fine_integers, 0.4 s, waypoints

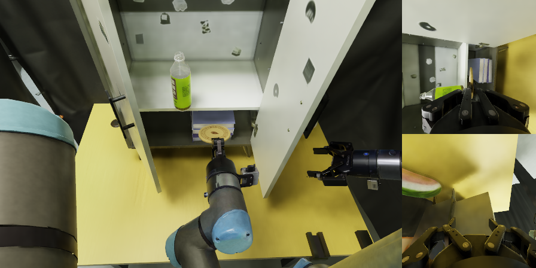R 469 -344 301, 40 72 -57, -87 49 0, 88. L 503 -49 363, 94 2 -33, -33 -4 -94, 6. Camera 85 9 932, 62 -2 -78, -3 -100 1
46867,-34373,30136,-11314,19330,5927,8759,50317,-4913,36301,-14865,14153,-10381,628

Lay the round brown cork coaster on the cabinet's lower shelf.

46856,-34367,30128,-11315,19327,5930,8760,62058,-5370,39770,-14450,14336,-10478,10
